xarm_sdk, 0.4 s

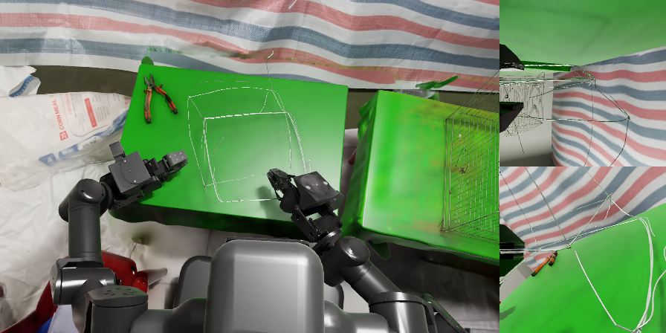R 404 -42 128, 74 59 -32, -56 28 -78, 3. L 455 219 102, 50 -87 -2, -1 -2 100, 33. Camera 59 12 1246, 31 1 -95, 2 -100 -1
right.set_servo_cartesian([404.1, -42.0, 127.7, -112.6, 32.8, -64.2])
right.set_gripper_position(25)
left.set_servo_cartesian([454.9, 218.9, 101.5, 91.0, -1.0, 29.9])
left.set_gripper_position(265)

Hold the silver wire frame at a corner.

right.set_servo_cartesian([407.3, -46.4, 131.4, -112.0, 33.2, -62.9])
right.set_gripper_position(0)
left.set_servo_cartesian([460.7, 209.3, 101.8, 90.8, -0.9, 30.0])
left.set_gripper_position(267)
